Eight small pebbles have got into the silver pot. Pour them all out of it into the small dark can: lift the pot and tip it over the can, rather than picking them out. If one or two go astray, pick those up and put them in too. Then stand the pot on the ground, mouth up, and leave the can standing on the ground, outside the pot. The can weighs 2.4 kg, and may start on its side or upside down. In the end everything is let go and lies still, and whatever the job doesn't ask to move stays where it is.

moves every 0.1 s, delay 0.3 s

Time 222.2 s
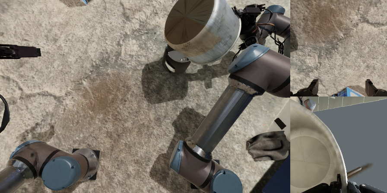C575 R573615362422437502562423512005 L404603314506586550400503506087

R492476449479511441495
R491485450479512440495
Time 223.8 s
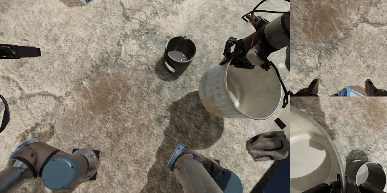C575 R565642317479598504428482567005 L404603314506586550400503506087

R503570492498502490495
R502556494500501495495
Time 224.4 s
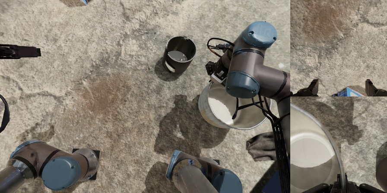C575 R567671313501600498428502570004 L404603314506586550400503506087

R500512500
R500507500
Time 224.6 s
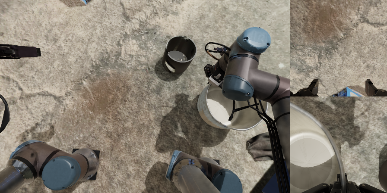C575 R567674313501600499428502570004 L404603314506586550400503506087

R499504500
R499503500
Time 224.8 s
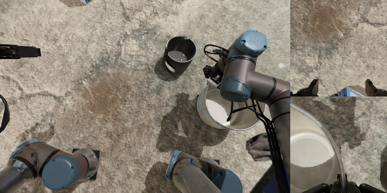C575 R567676313501600499428502570004 L404603314506586550400503506087

hold
hold
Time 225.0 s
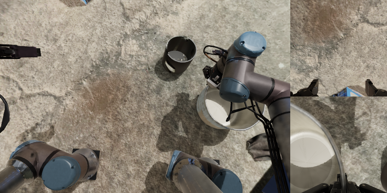C575 R567677313501600499428502570004 L404603314506586550400503506087

hold
hold
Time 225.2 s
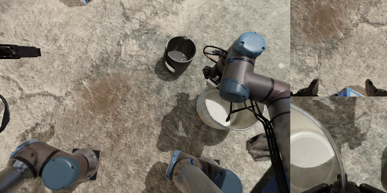C575 R567677313501600499428502570004 L404603314506586550400503506087

R499500500500500500514
R500499500500500500513
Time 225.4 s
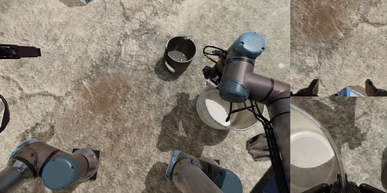C575 R567677313501600499428502570004 L404603314506586550400503506087

R500499500500500500531
R500499500500500500531
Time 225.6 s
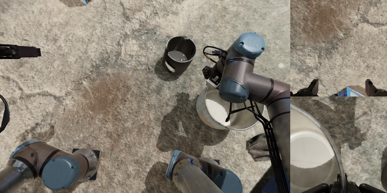C575 R567677313501600499428502570004 L404603314506586550400503506087

R500493500500500500523
R500487500500500500519
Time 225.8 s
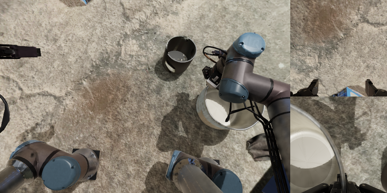C575 R567677313501600499428502570014 L404603314506586550400503506087

R500469502500500500509
R500453504
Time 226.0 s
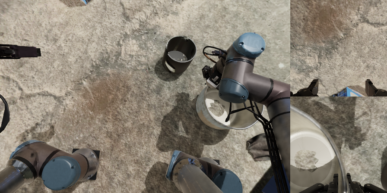C575 R567677312501600499428502570030 L404603314506586550400503506087

R496436518500500500508
R491423531500500500508
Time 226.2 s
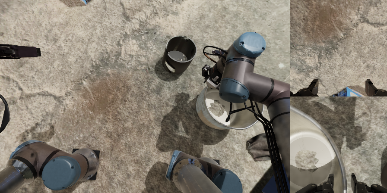C575 R567676312501600499428502570037 L404603314506586550400503506087

R484429554500500500509
R478438573500500501509
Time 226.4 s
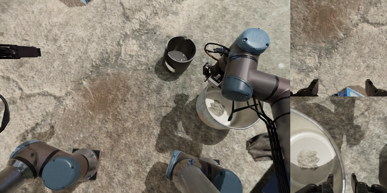C575 R567670313501600499428502570039 L404603314506586550400503506087

R473457589500500501508
R469473599500500501507
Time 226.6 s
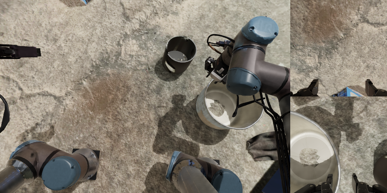C575 R566660318501600499428502570044 L404603314506586550400503506087

R467491604501500501508
R467503606501500501507
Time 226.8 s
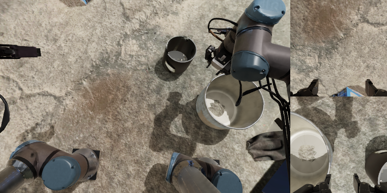C575 R563653327501600499428501570047 L404603314506586550400503506087

R469514597501500500506
R473521588500500500506
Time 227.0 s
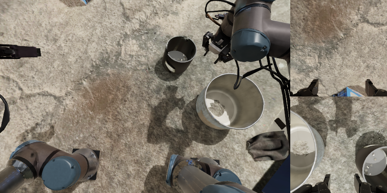C575 R560650339500600499428501570051 L404603314506586550400503506087

R479523566500500500505
R485523548
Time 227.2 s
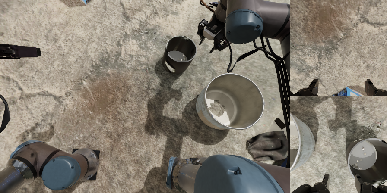C575 R556651352500600499428501570055 L404603314506586550400503506087

R491517529
R495511517
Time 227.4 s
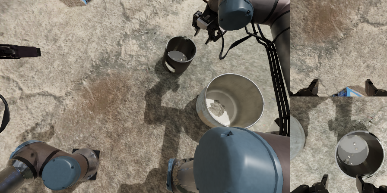C575 R553653362500600499428501570057 L404603314506586550400503506087

R498506509
R499503505
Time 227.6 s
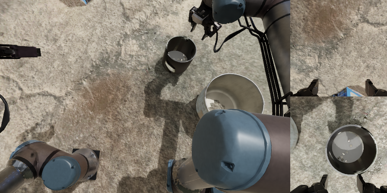C575 R551656367500600499428501570059 L404603314506586550400503506087

R500502503
R500501502
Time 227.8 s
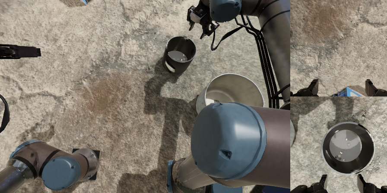C575 R551657368500600499428501570060 L404603314506586550400503506087

hold
hold
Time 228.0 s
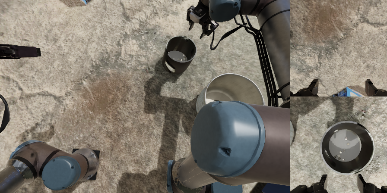C575 R551658369500600499428501570060 L404603314506586550400503506087

hold
hold
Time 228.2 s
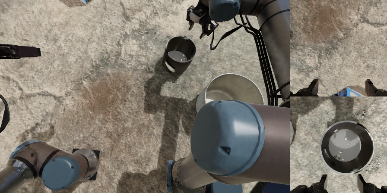C575 R551658369500600499428501570060 L404603314506586550400503506087

hold
hold
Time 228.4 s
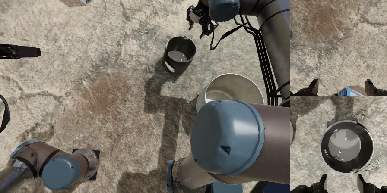C575 R551658369500600499428501570060 L404603314506586550400503506087

hold
hold
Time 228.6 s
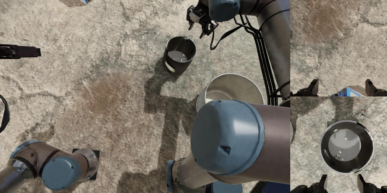C575 R551658369500600499428500570060 L404603314506586550400503506087

hold
hold
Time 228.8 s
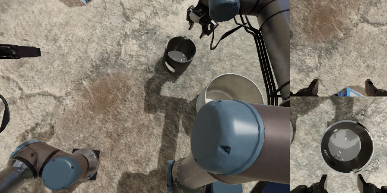C575 R551658369500600499428500570060 L404603314506586550400503506087

hold
hold
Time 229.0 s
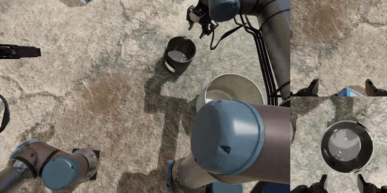C575 R551658369500600499428500570060 L404603314506586550400503506087

hold
hold
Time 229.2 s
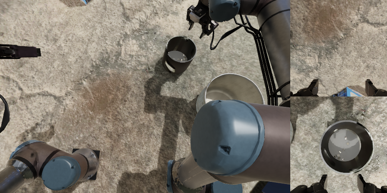C575 R551658369500600499428500570060 L404603314506586550400503506087

hold
hold
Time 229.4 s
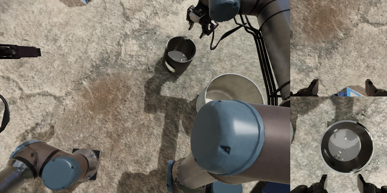C575 R551658369500600499428500570060 L404603314506586550400503506087

done
